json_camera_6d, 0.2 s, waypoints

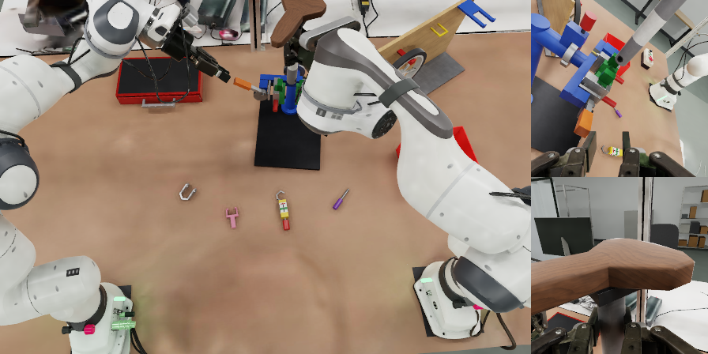R 68 -334 927, -42 -69 59, 90 -40 17, 28. L -109 -270 1056, 78 46 42, 16 51 -85, 31. Camera 1267, -1 -41 -91
{"right": {"position": [0.068, -0.334, 0.927], "rotation": [-0.118, -0.603, -0.789, 0.899, -0.403, 0.173], "gripper": 0.028}, "left": {"position": [-0.109, -0.270, 1.056], "rotation": [0.599, -0.731, -0.327, 0.159, 0.509, -0.846], "gripper": 0.031}}

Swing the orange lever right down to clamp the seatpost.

{"right": {"position": [0.068, -0.333, 0.927], "rotation": [-0.117, -0.602, -0.790, 0.899, -0.402, 0.174], "gripper": 0.000}, "left": {"position": [-0.107, -0.272, 1.062], "rotation": [0.658, -0.624, -0.422, 0.113, 0.636, -0.763], "gripper": 0.031}}
